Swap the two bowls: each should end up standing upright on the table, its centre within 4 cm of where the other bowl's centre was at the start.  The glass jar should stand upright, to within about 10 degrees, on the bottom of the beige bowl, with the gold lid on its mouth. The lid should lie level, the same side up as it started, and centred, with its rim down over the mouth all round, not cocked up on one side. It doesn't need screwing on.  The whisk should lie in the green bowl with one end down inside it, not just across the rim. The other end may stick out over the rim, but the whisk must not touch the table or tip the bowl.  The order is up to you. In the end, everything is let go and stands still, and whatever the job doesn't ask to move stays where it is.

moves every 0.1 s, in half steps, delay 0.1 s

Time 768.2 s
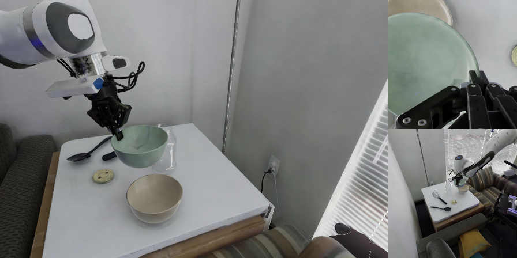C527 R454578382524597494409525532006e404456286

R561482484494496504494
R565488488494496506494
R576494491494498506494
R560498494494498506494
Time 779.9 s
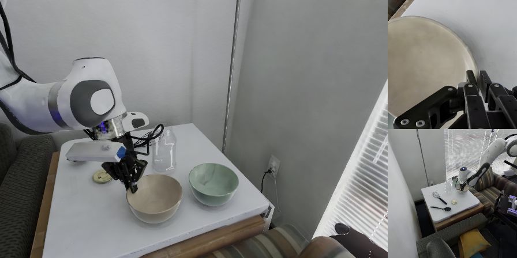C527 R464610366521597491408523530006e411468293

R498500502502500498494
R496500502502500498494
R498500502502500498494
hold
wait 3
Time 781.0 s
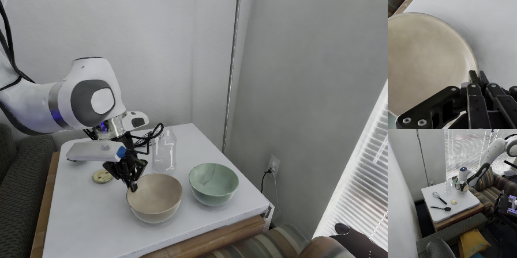C527 R464609367522597492408524531005e410467292

R442410508
R414422504
R396444501494500502494
R413464492494500502494
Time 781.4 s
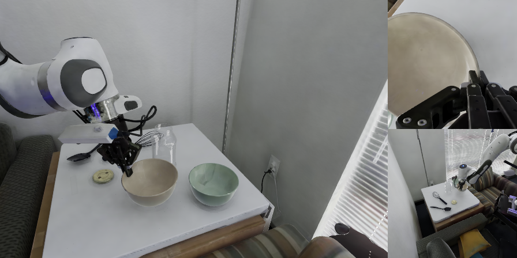C527 R456599372523597495408524531005e406462291

R415478492492500503494
R417486491494502502494
R410490496494502502494
R427488493494502500494
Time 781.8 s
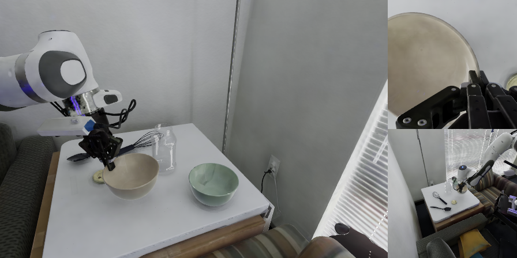C527 R444598375522597495408523530005e401460291

R425498493494502500494
R429506495494502500494
R431512495494502500494
R440514496494500500494
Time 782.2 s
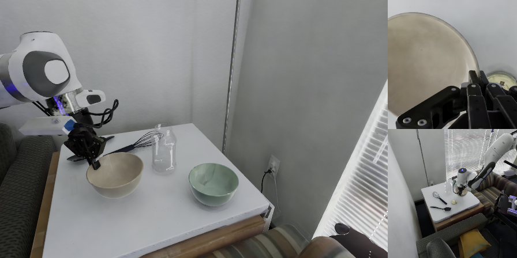C527 R433600377522597495408523531005e397461292

R457522493494500500494
R475528492494500500494
R489530491
R496528494
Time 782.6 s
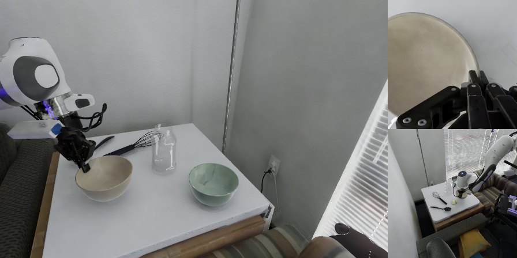C527 R428603376522597493408523530005e395462294

R496522500
R496518506
R496516506
R497516508
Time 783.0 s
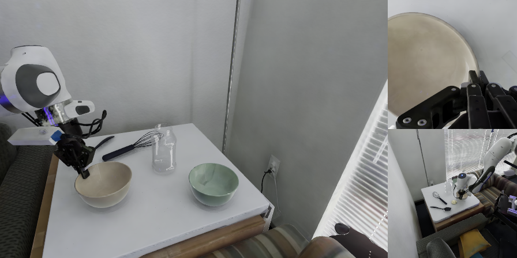C527 R427608375522597492408524530005e395464295

R498516506
R498512506
R498506506
R500502506
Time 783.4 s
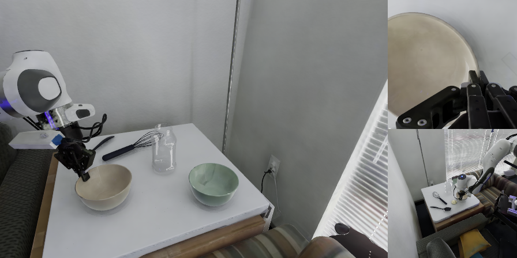C527 R427610375522597492408524530005e395466296

R500500506
R500500504
hold
hold
R498500502500500500540
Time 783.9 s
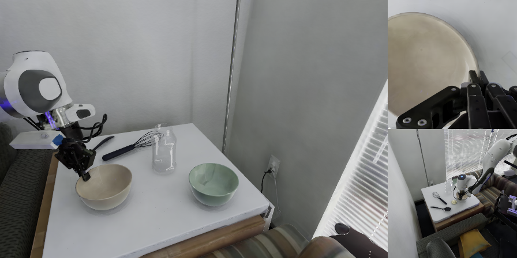C527 R427610376522597492408524530005e395466296

R498500502500500500540
R498500500500500500538
R498500500500500500529
R498500498500500500519
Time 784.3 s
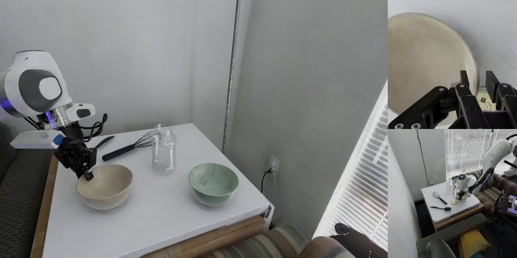C527 R427610376522597492408524530036e395466296

R498500498500500500509
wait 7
R496488498
R494474500
R490436503
R486398505
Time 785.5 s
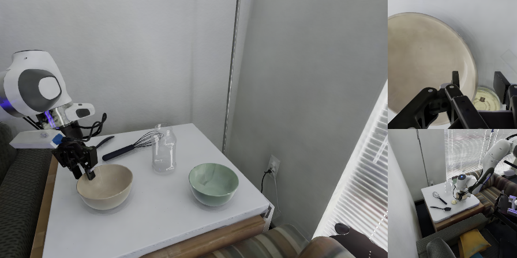C527 R427609377523597493408524530045e395465296

R514392503
R540402495
R563420490494500502500
R557450486492500505500
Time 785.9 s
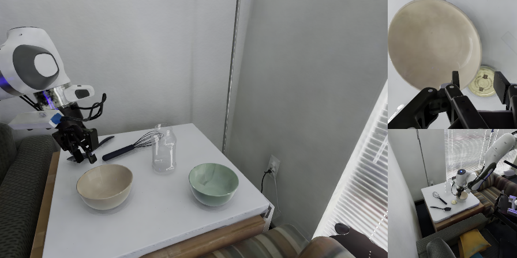C527 R431595380525597495408525531045e395460292

R565466488492500507500
R570476491492498507500
R580476497492498507500
R564482500494498506500
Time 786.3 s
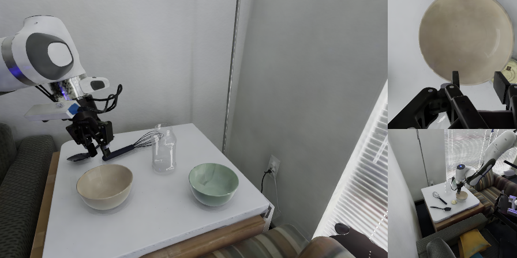C527 R443590379525597494409525532045e399459290

R568488501494498506500
R572494503494496506500
R583496507492496507500
R569498505494498506500
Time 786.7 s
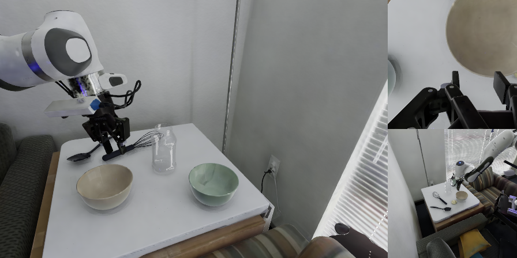C527 R454588380525597494409526532045e403460290

R573500507494498506500
R575502507494498506500
R583504509494496506500
R569504507495496508500
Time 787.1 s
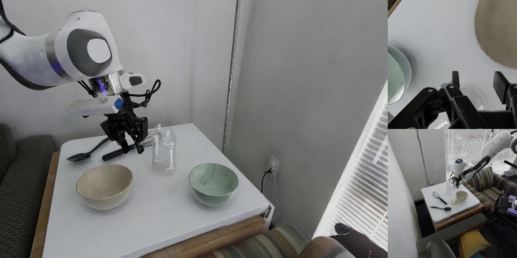C527 R466588380525597494409526532045e408464291

R573506509495498508500
R575508509495498508500
R585510510495498508500
R567510510497496508500
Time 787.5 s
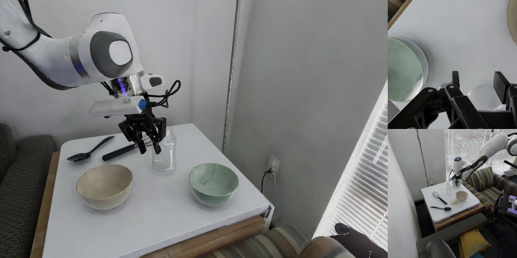C527 R478588381525597493409526532045e413468292

R571516511497496508500
R575520511497496508500
R581522511497496508500
R567520510497498508500
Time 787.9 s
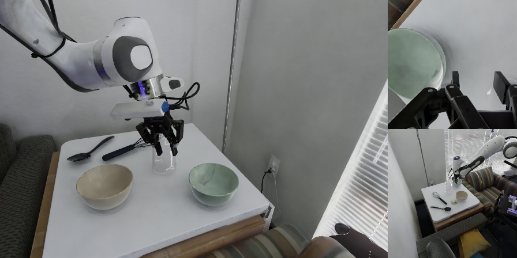C527 R490590381525596493409526532045e418475293

R557530508497498508500
R545534509499496508500
R537536510499496508500
R531534508499496508500
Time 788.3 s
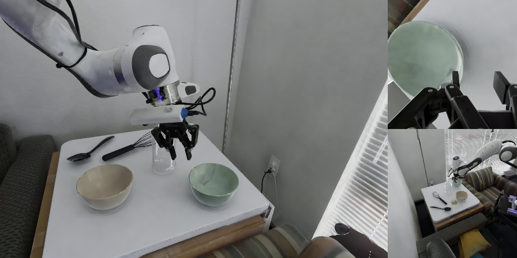C527 R498594382526596492409527532045e422482294

R526528506499496508500
R520522505499498508500
R512514503497498508500
R506512502497498508500
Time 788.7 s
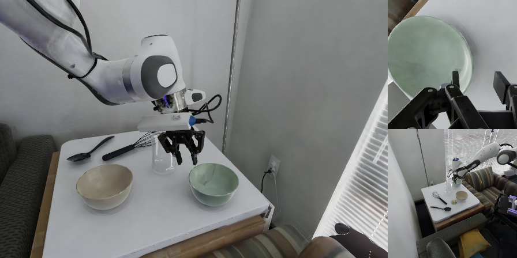C527 R502598382526596492409527532045e424487295

R502514502499496508500
R502518500499496510500
R502520498499496510500
R504518498499498508500
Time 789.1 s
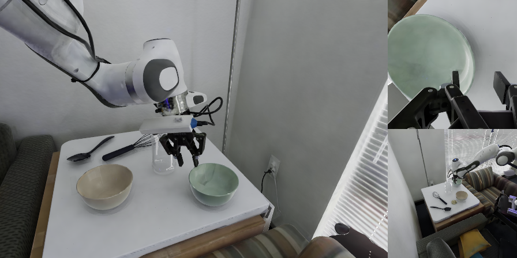C527 R503600382526596492409527532045e425489296

R502512498499498508500
R500506500499498508500
R500502500499496508500
R500500500499498508500
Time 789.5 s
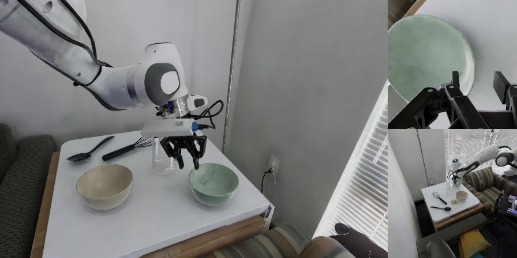C527 R503601382526596492409527532045e425491296

R498502498499498508500
R498502498499498508500
R498502496499498508500
R498502496499498508500
R498502496499498508500
R498502496499498508500
R498502496499498508500
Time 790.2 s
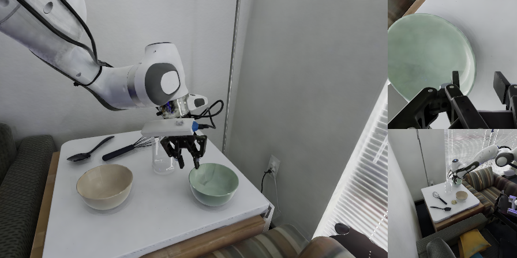C527 R503601383525596492409526532045e425491296

R498502498499498508500
R500500498
hold
hold
